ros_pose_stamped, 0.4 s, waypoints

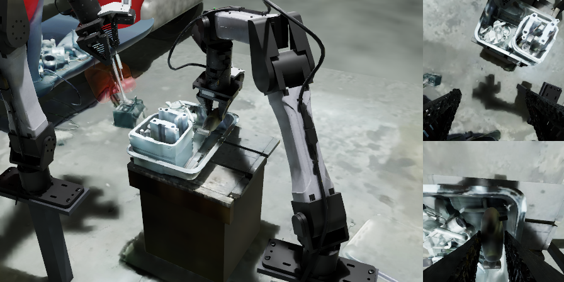R 320 15 74, 8 7 -99, -7 -99 -8, 34. L 273 261 216, 12 -35 -93, -94 -34 1, 93. Camera -677 -364 751, 76 30 -58, 36 -93 0
right_pose: {position: {x: 0.3199, y: 0.0151, z: 0.0739}, orientation: {x: -0.998, y: 0.037, z: -0.036, w: 0.038}}
right_gripper: {position: 0.0339}
left_pose: {position: {x: 0.2732, y: 0.2606, z: 0.2159}, orientation: {x: 0.805, y: -0.562, z: 0.153, w: 0.112}}
left_gripper: {position: 0.0928}

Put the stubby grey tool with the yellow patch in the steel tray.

right_pose: {position: {x: 0.3160, y: 0.0132, z: 0.0749}, orientation: {x: -0.998, y: 0.035, z: -0.036, w: 0.029}}
right_gripper: {position: 0.0000}
left_pose: {position: {x: 0.2734, y: 0.2606, z: 0.2158}, orientation: {x: 0.805, y: -0.563, z: 0.153, w: 0.111}}
left_gripper: {position: 0.0938}
